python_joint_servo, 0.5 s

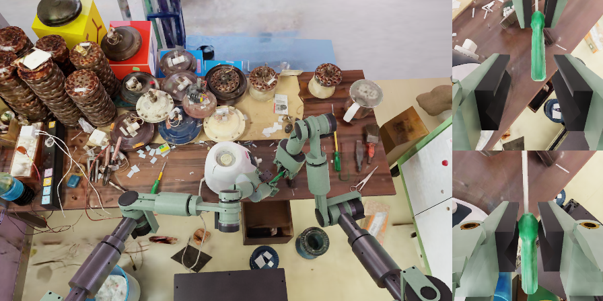R joints 150 -95 -80 -79 -1 137 64, 485 -212 171, -1 0 -100, -78 -63 0, 13. L joints 19 104 -25 -84 -37 83 -49, 443 -150 209, 37 -44 -81, -77 -64 -1, 31. Camera 63 15 1348, 40 -2 -91, -5 -100 0
right.servo_j([2.626, -1.666, -1.405, -1.379, -0.015, 2.385, 1.122])
right.gripper.move(0.013)
left.servo_j([0.330, 1.810, -0.442, -1.474, -0.641, 1.447, -0.853])
left.gripper.move(0.031)

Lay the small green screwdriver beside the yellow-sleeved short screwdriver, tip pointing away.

right.gripper.move(0.000)
left.servo_j([0.332, 1.826, -0.340, -1.375, -0.643, 1.319, -0.889])
left.gripper.move(0.033)
